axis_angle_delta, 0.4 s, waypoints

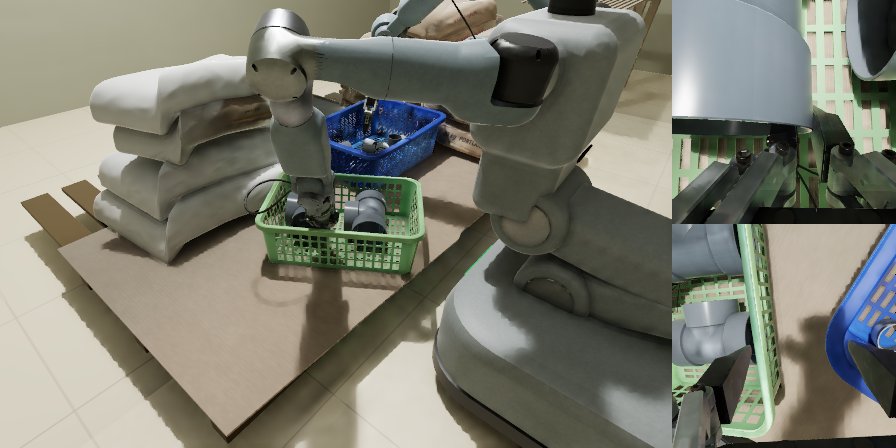R 531 -136 258, -1 28 -96, 52 -82 -24, 71. L 446 153 57, 29 -44 -85, -83 -56 0, 10. Camera -207 848 756, 54 -61 -58, -75 -66 0

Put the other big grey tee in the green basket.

right position: 0.0 -0.1 0.0; rotation: -0.67 0.22 0.71 0.2; gripper: 7.1
left position: -0.2 0.4 -0.7; rotation: 0.88 0.44 0.21 0.8; gripper: 3.3
